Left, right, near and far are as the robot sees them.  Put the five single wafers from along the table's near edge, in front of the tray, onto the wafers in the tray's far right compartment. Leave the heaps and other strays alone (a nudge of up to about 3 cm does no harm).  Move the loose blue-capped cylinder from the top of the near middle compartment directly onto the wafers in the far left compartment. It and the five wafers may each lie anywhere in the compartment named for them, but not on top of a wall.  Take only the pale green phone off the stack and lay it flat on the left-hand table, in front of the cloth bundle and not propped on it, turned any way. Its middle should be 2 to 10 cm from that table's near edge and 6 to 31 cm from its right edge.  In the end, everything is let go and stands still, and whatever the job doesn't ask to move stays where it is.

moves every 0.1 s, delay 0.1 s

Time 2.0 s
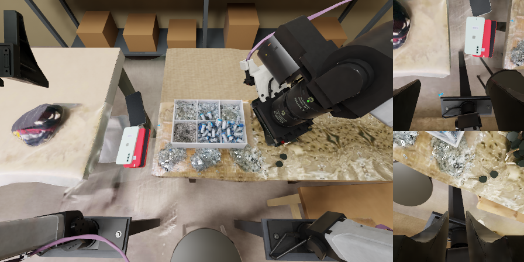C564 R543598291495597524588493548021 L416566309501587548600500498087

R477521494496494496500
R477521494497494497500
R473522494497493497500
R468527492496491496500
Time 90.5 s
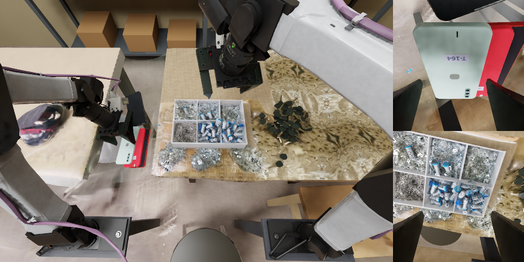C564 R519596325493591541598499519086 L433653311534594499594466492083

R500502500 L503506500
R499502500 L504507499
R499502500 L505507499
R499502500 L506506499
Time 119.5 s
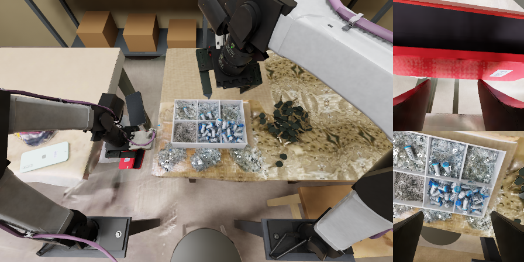C564 R519597325493591541598499519086 L431659305512599504500504400060

L500480507502500498527
L498473509503500497527
L495461513504499494515
L494451517504499491500
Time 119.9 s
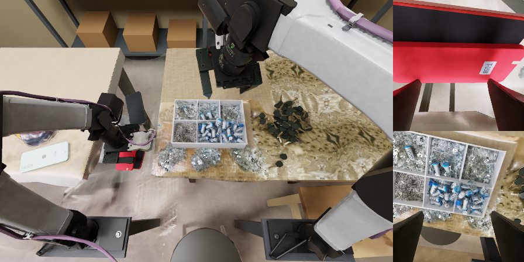C564 R519597325493591541598499519086 L432656302515599499501499400087

L491443519505499488500
L491441520505500486500
L493451518506502488500
L495461518507502491500
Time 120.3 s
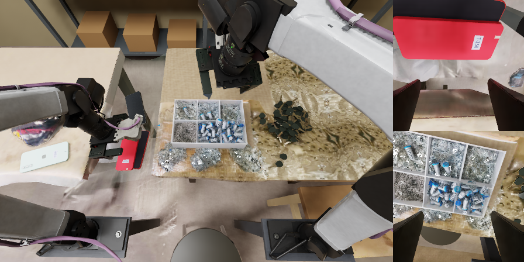C564 R519597325493591541598499519086 L429641303527596496505494400087

L496474514507503495500
L495481512507502498500
L494485511506502500500
L494486510506501501500
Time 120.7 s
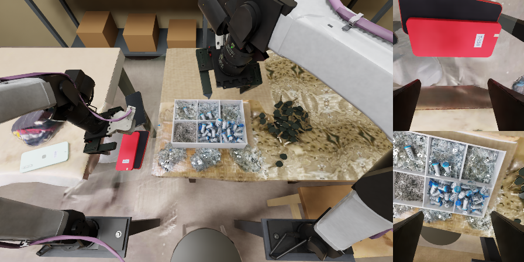C564 R519597325493591541598499519086 L430637304533594496503495400087

L493486510506501501500
L493486510506501501500
L493486510506501501500
L492486510506501501500
L492486510506500502500
L494488509505500502500
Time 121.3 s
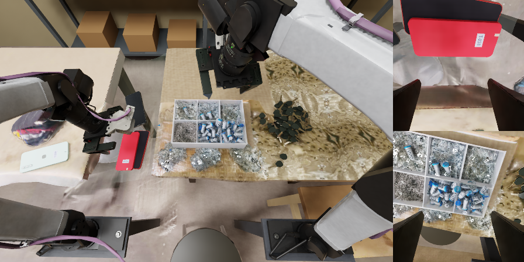C564 R519597325493591541598499519086 L430636305534594497503496400087

L494491506504500501500
L494491506503500501500
L495491506503500501500
L495491506503501502500
L495492506503501502500
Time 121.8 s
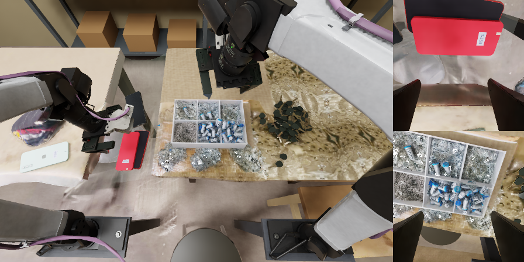C564 R519597325493591541598499519086 L430635305534594498503497400087

L495492506503501502500
L495492506503501501500
L495492506503501501500
L495492506503500502500
L495492506503500502500
L495492506503500502500
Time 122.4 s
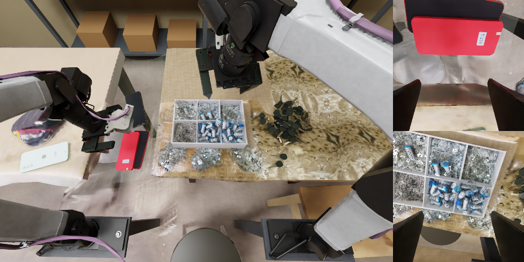C564 R519597325493591541598499519086 L430635305534594498502497400087

L495492506503500501500
L495492506503500501500
L495492506503500502500
L495492506503500502500
L496495506501492502494
L497498506499485502494
L498501505497478503500
L498504505495475503500
L498506503493473503500
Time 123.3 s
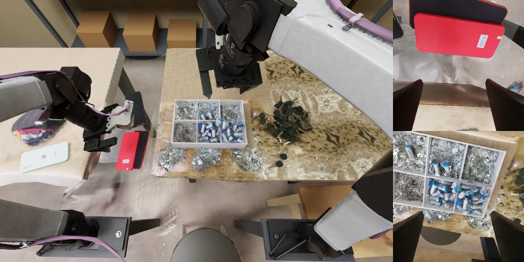C564 R519597325493591541598499519086 L430635306534594501515496401082

L499509501492472504500
L499509502493472504500
L499509501492472504500
L499510499491472504500
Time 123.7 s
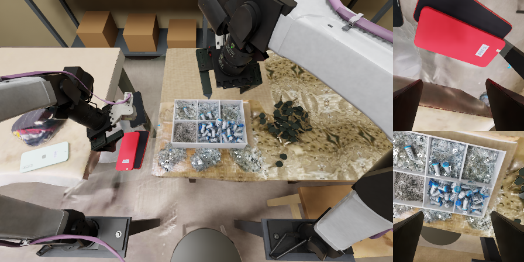C564 R519597325493591541598499519086 L430637307533594503537490408082

L499511499491472504500
L500510500492472505500
L500510500492472505500
L500511499491472505500
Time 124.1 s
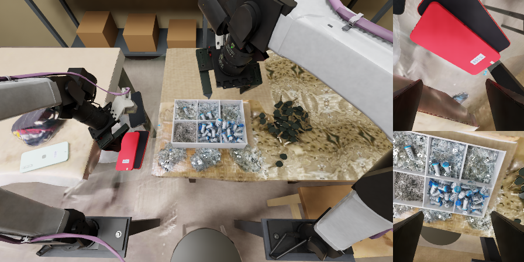C564 R519597325493591541598499519086 L431640307531595504563483424082

L499511499491472505500
L499511499491472505500
L499511500492472505500
L499511501492472505500
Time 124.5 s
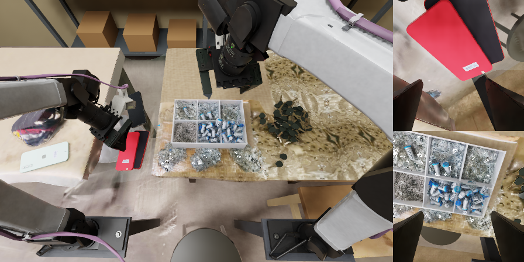C564 R519597325493591541598499519086 L432643306528596504581478445082

L499511500492473505500
L499511500492473505500
L499511500492473505500
L498509500494479505500
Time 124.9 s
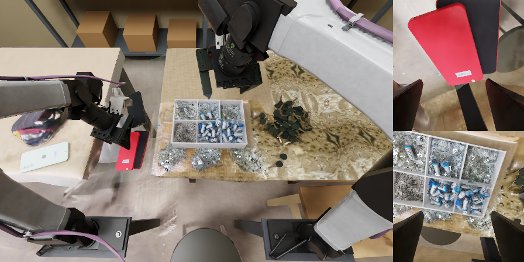C564 R519597325493591541598499519086 L433646306526596503592476469082

L497509500494479505500
L497510500494478505500
L496510499494482504500
L495508498495488504500
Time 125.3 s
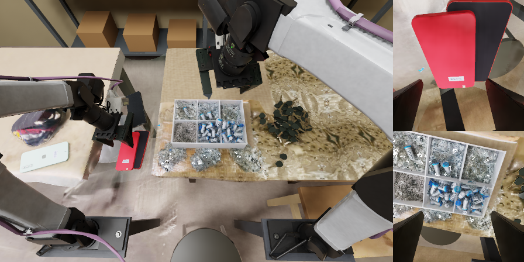C564 R519597325493591541598499519086 L434647307525597503596476487082

L494506499497494504500
L493504499498496504500
L493504500499498504500
L493504500499498504500
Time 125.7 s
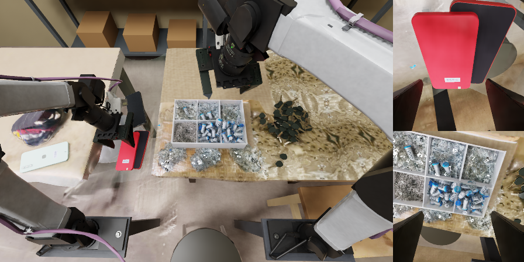C564 R519597325493591541598499519086 L435648306525597502597475496082

L493504500499498504500
L493504500499498504500
L493504500499499504500
L493504500499499504500
L493504500499499504500
L493504500499499504500
L493504500499499504500
L493504500499499504500
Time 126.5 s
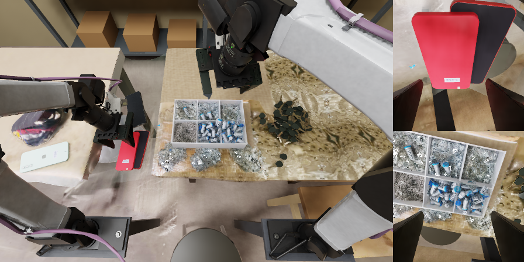C564 R519597325493591541598499519086 L435648306524597502597476496082

L494504500499499504500
L496502501500499503500
L498501501
hold
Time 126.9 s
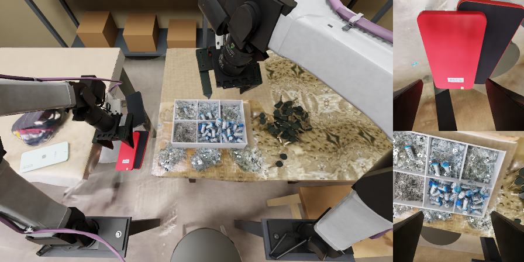C564 R519597325493591541598499519086 L433649306522598501598478497082

hold
hold
hold
hold
hold
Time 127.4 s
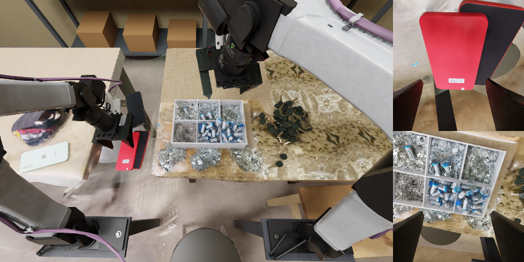C564 R519597325493591541598499519086 L433649306521598502598479497082

hold
L501506499501501499500
L503512498501501498500
L503511495
L504512492498502497500
L505512494499502497500
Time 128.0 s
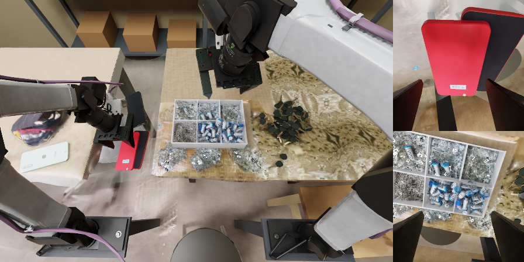C564 R519597325493591541598499519086 L433651307521598504598479497082

L505511494500502497500
L506511494499502497500
L506510494498502497500
L505508495498502497500
